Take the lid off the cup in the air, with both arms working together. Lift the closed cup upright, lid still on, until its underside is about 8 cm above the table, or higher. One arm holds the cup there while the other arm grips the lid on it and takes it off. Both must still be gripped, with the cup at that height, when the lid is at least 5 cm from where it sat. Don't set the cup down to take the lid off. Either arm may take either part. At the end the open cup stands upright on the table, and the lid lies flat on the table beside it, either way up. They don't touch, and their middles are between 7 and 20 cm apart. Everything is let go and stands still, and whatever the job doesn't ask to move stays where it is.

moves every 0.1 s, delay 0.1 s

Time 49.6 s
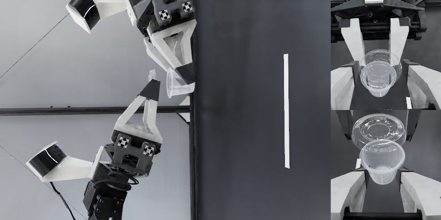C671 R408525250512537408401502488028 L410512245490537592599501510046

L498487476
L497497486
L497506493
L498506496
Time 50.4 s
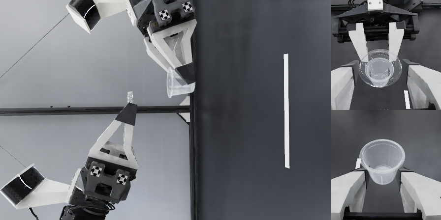C671 R408525250512537408401502488028 L410506238489537592599502511046

hold
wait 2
R500506500 L500509491
R500513500 L501517482
R500518500 L502524477
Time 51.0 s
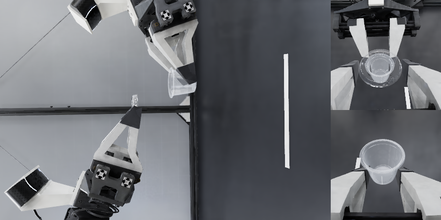C671 R408526250511537408401503489028 L410509236489538592599502511046

R500521500 L501529476
R501519500 L501528479
R501519500 L501532482
R501520500 L501537484
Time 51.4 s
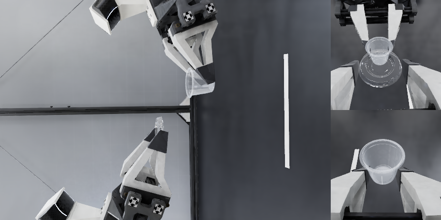C671 R408533250511537408401503489028 L411518228489537592599502511046

R501518501 L501536486
R501519501 L500537489
R501520501 L501540490
R501519501 L500539491
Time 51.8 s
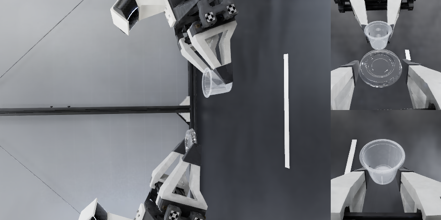C671 R408540250511537408401503489028 L411529224489537592599502511046

R501516500 L500537493
R501516500 L501534494
R501513499 L500531495
R500510498 L500526495
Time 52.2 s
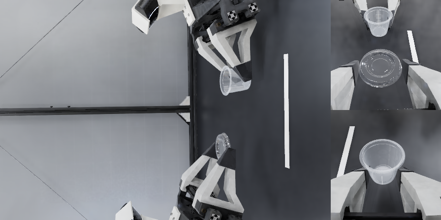C671 R408547250511538408401504489028 L411541222489537592599502511046

R500505497 L500519496
R500503497 L501516497
R500503497 L500513498
R500502497 L500512498
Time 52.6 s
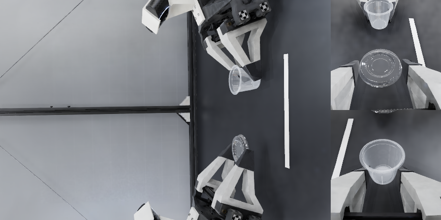C671 R408550251511538408401504489028 L412547221489538592599501511046

R500501497 L500511499
R500502498 L500511500
R500501497 L499510500
R500501497 L500509501
